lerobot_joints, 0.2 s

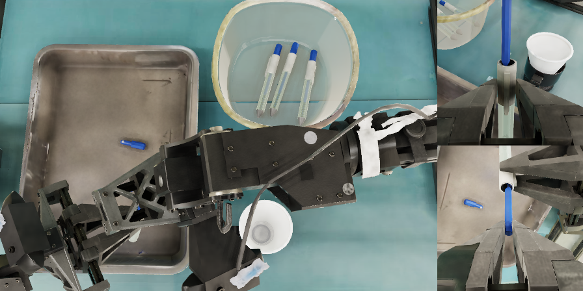R joints 9 22 -28 -6 73 -104, -68 80 252, 2 39 -92, -40 84 35, 5. L joints -45 -3 50 90 62 -139, -86 106 176, 41 -85 -34, -88 -46 11, 14. Camera -157 -4 812, 26 0 -97, 1 -100 0
{"right_j1.pos": 9.3, "right_j2.pos": 22.1, "right_j3.pos": -27.9, "right_j4.pos": -5.6, "right_j5.pos": 73.1, "right_j6.pos": -103.6, "right_grip.pos": 8, "left_j1.pos": -44.6, "left_j2.pos": -3.5, "left_j3.pos": 49.7, "left_j4.pos": 90.1, "left_j5.pos": 62.4, "left_j6.pos": -138.9, "left_grip.pos": 21}

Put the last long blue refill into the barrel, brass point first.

{"right_j1.pos": 9.5, "right_j2.pos": 22.9, "right_j3.pos": -26.7, "right_j4.pos": -5.6, "right_j5.pos": 72.3, "right_j6.pos": -103.3, "right_grip.pos": 0, "left_j1.pos": -44.9, "left_j2.pos": -3.3, "left_j3.pos": 49.4, "left_j4.pos": 89.8, "left_j5.pos": 62.6, "left_j6.pos": -138.7, "left_grip.pos": 0}
